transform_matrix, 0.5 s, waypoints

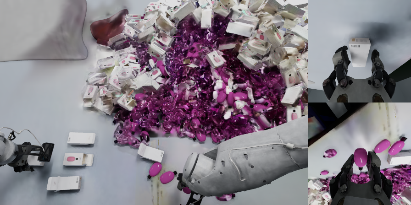R 206 -109 74, -12 2 -99, 43 90 -3, 38. L 306 518 22, 1 0 -100, -100 0 -1, 66. Camera 196 16 805, 43 0 -90, 0 -100 0
right matrix: -0.892 0.435 -0.124 0.206 0.435 0.900 0.022 -0.109 0.121 -0.035 -0.992 0.074; gripper: 0.038
left matrix: -0.002 -1.000 0.006 0.306 -1.000 0.002 0.000 0.518 0.000 -0.006 -1.000 0.022; gripper: 0.066

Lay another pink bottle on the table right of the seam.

right matrix: -0.404 0.908 -0.110 0.230 0.884 0.419 0.207 -0.188 0.234 -0.014 -0.972 0.082; gripper: 0.027
left matrix: -0.003 -1.000 0.008 0.306 -1.000 0.003 0.000 0.518 0.000 -0.008 -1.000 0.022; gripper: 0.067
